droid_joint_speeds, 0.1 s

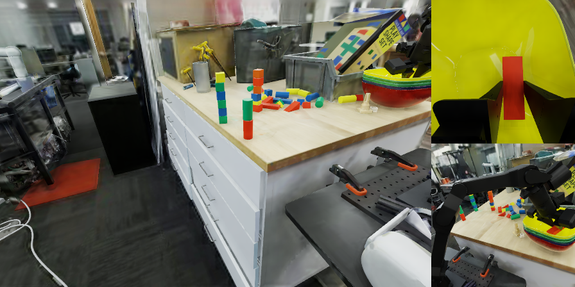R joints -50 124 122 -62 0 -22, 331 -398 96, 29 -34 -90, -49 -86 16, 25. Camera -100 582 295, 82 -34 -47, -42 -91 -7

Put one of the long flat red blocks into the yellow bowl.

[0.01, 0.29, 0.26, -0.16, -0.01, 0.02, 1.00]
